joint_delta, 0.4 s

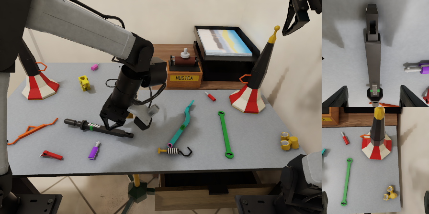R joints -12 76 99 -84 -5 -12, 274 -353 318, 49 -1 -87, 1 -100 2, 98. L joints -49 114 81 -71 -18 52, 241 114 52, 8 38 -92, -98 22 1, 53. Camera -166 -14 465, 75 -2 -66, -1 -100 3

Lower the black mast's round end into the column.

L518506447560495519499
